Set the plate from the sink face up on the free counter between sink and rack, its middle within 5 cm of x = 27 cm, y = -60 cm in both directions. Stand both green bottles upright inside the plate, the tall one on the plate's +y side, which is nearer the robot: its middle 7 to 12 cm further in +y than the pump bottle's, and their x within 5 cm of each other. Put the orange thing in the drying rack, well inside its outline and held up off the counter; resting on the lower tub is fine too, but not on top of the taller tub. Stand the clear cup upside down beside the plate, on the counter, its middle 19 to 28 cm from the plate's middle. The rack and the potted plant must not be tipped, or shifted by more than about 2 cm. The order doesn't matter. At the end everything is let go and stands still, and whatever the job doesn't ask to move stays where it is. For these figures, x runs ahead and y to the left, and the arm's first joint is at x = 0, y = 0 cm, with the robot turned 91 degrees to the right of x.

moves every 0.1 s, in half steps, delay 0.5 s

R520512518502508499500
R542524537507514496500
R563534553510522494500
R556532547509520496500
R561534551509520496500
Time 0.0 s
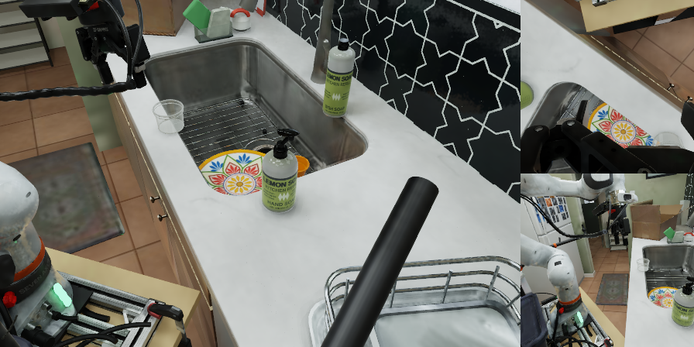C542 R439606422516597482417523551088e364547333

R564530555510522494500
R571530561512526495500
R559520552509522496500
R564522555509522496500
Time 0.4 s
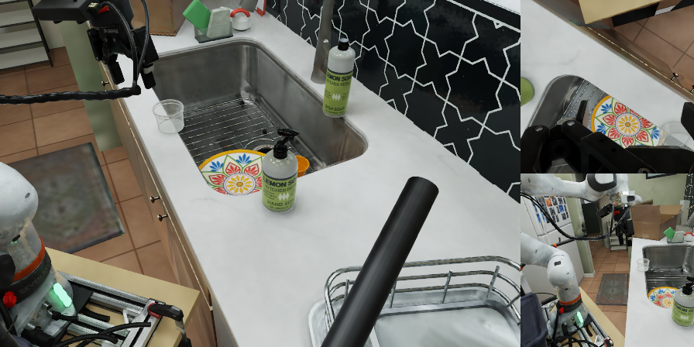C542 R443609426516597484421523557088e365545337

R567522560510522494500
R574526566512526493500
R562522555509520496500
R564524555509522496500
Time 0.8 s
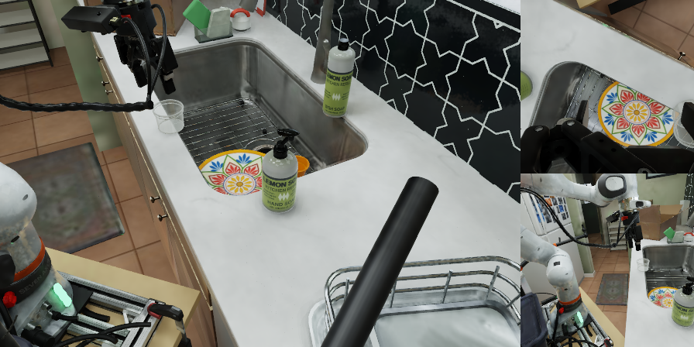C542 R451614433517598487427522565088e369541344

R568524558512524495500
R574526566512526495500
R562522555509520496500
R566524558509522496500
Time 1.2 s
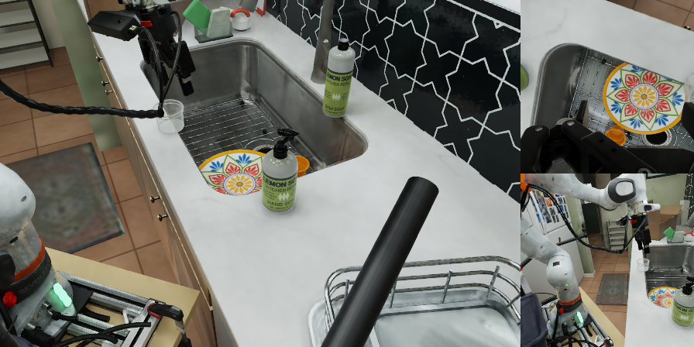C542 R459618439519598490434520573088e373538352

R569526563512524495500
R575528569514526495500
R562522555511520497500
R566524558511520497500
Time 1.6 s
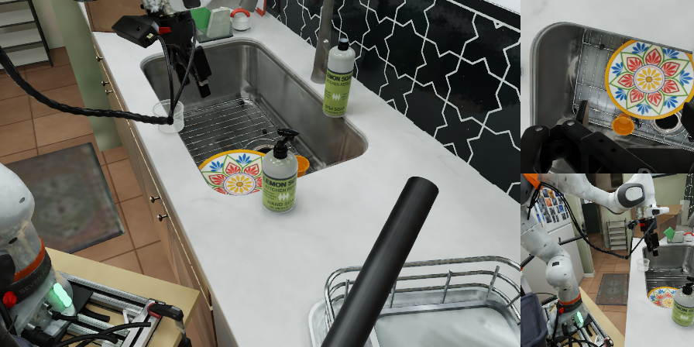C542 R468624447520598492444518581088e379536361

R569526563512522495500
R574528568514526495500
R562524557511522497500
R566528558511522497500
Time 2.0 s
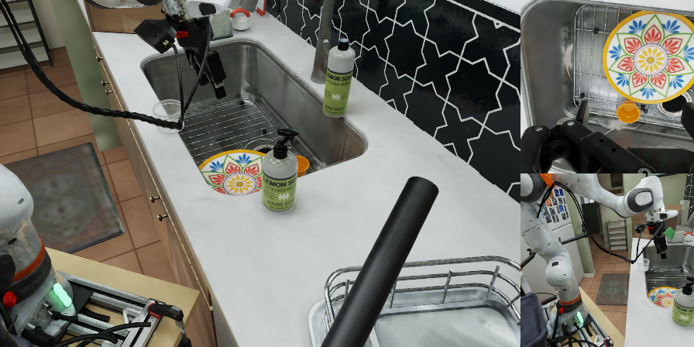C542 R477628455522597495453515587088e385535369

R569530561512522495500
R576534567514524495500
R564530555509520496500
R565538554509518496500
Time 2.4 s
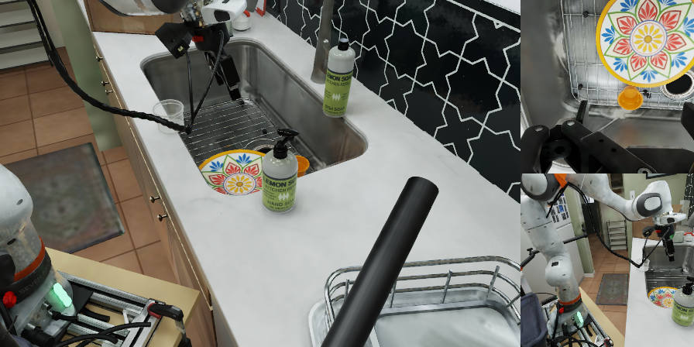C542 R485633462524597497462512592088e392536377

R567544554509518496500
R571550555512520495500
R561542546509516496500
R560550542507514496500
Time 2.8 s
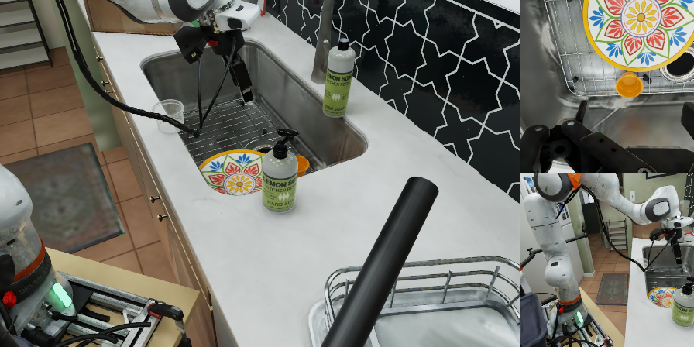C542 R493638469526596499472508596088e398538385

R558556539507514496500
R562566538507514496500
R554554532505510497500
R551562527505508497500
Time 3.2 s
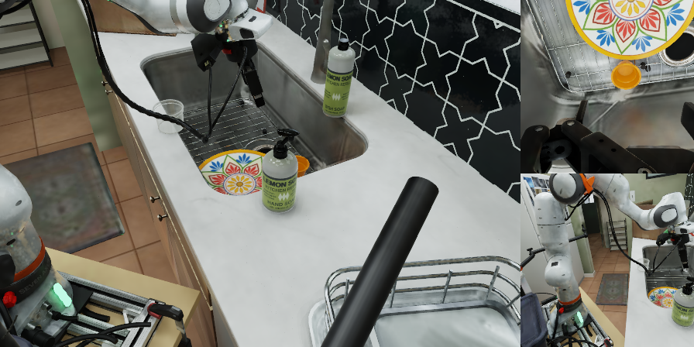C542 R501645475528596501480505598088e405541393

R551566525505506497500
R552576523505506497500
R542562521505506497500
R541566519
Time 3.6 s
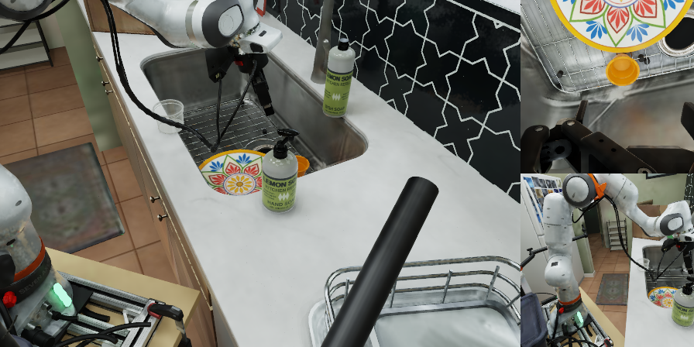C542 R507654479529596502486502599088e411546400

R541570519
R541574517
R538564514
R536560513
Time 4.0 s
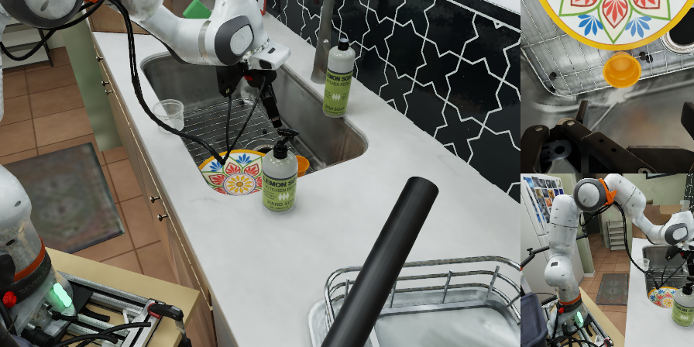C542 R513665481530595502489501599088e417551405

R533550515
R531542516
R527534515
R525528515
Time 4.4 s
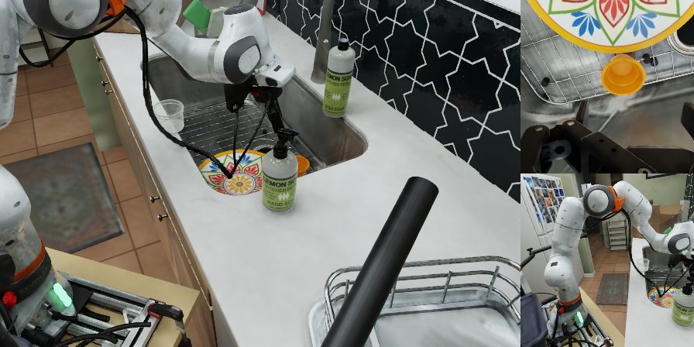C542 R517676482530595502489501599088e422557410

R522522512
R520518511
R520516511
R518516511
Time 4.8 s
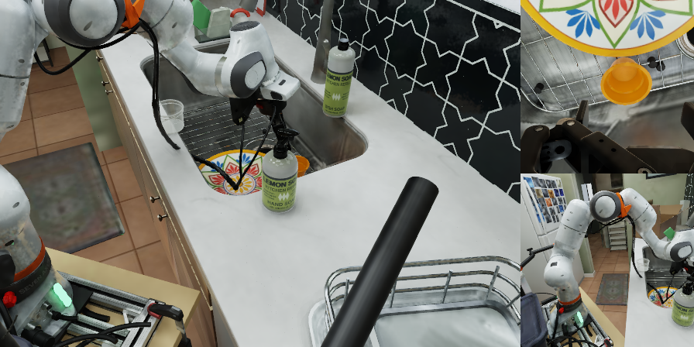C542 R519684482530595502489501599088e426562413

R518516511
R516512510
R516506510
R514500510
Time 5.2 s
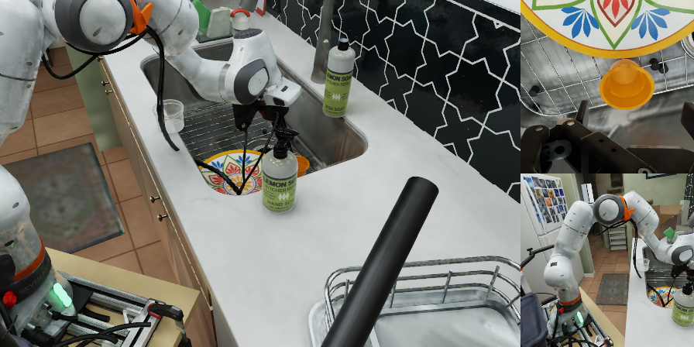C542 R521688483530595502489501599088e428564415

R512498509
R511496507
R511496507
R509498506
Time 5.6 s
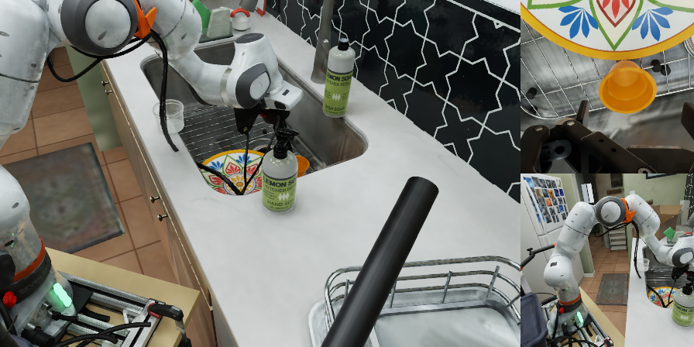C542 R522691483530595502489501599088e429566416

R507500506
R503500503
hold
hold
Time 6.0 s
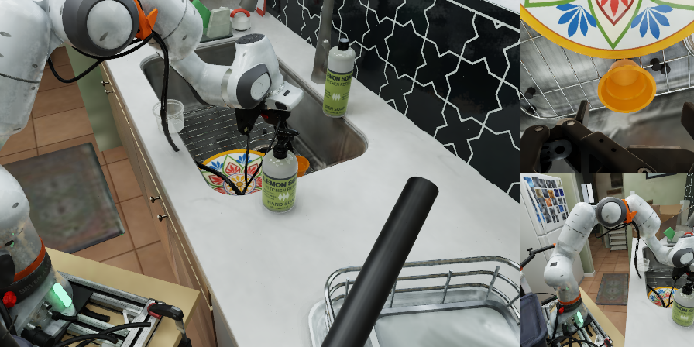C542 R522691483530595502490501599088e429567416

hold
hold
R504528499
R511558497
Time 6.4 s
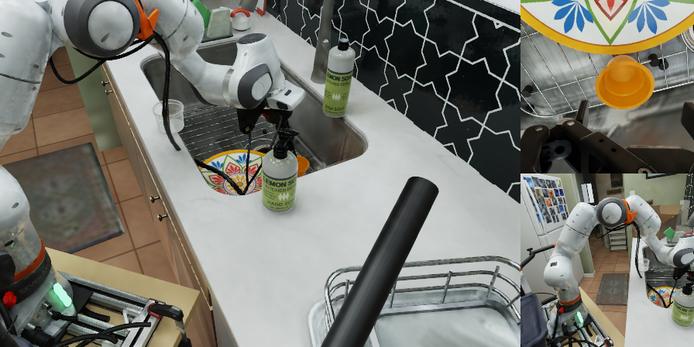C542 R524691484531595503491500600088e430567416

R511564497
R519578499
R526584502
R525564506
R523550506
R521536507
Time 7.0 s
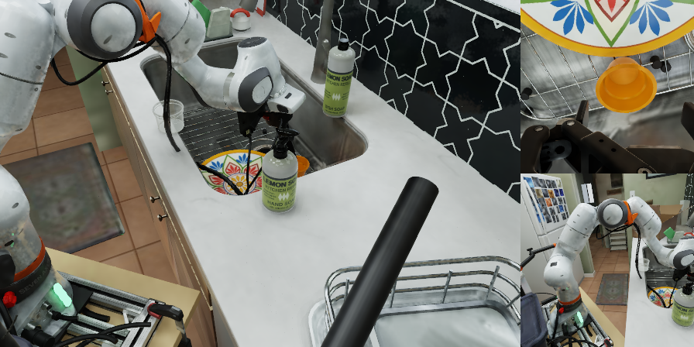C542 R524693484531595503491500600088e430568417

R515522506
R513516505
R509510504
R506508501
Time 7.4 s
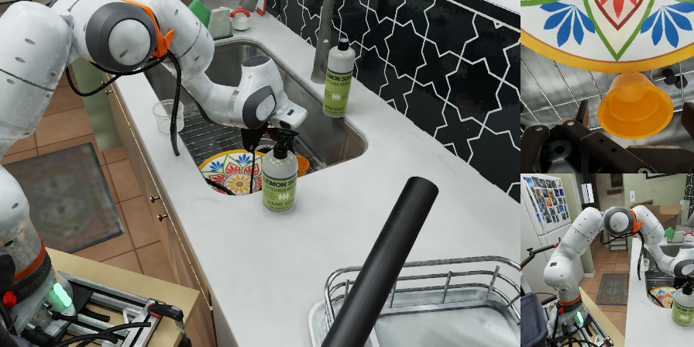C542 R526706483531595503490500600088e434576420

R504504501
R504504501
hold
hold
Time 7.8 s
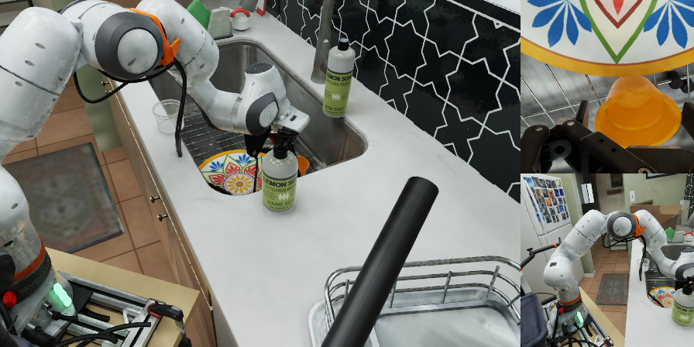C542 R528710484531595503491500600088e436580422

R502502499500498502460
R502500499500498502460
R500500498500498502460
R498502500500498502460
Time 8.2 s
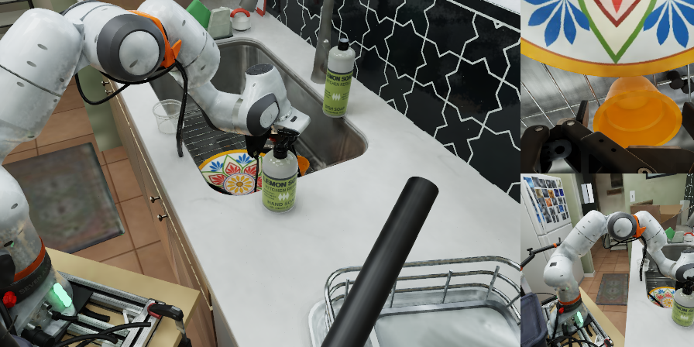C542 R528710484531595503491500600088e436581422

R496502501500498502460
R496502501498498501460
R494502500498498501460
R494502499
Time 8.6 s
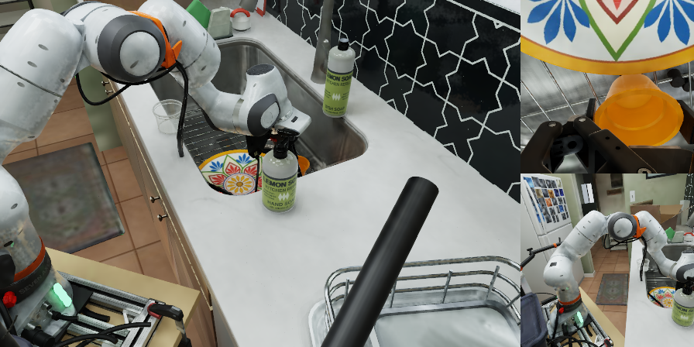C542 R529710484531595503491500600074e437581422

R496502499
R497502497
R497502497
R484462496
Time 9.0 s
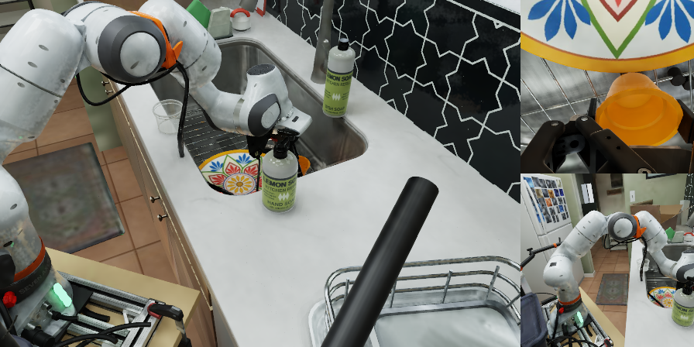C542 R529710484531595503490500600072e437581422

R470420495
R458380494
R447348489
R437334480
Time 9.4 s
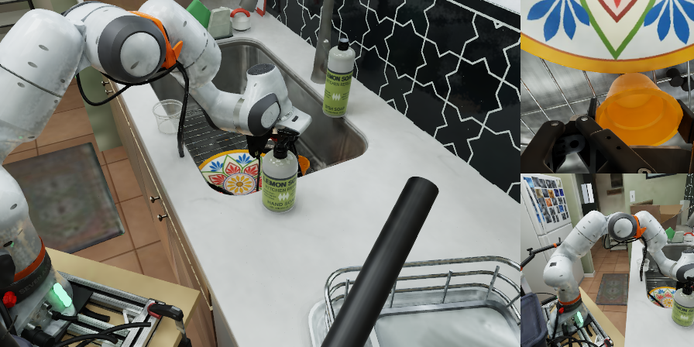C542 R529710484531595503490500599072e437581422

R433332473
R430338468
R430344466
R430348466
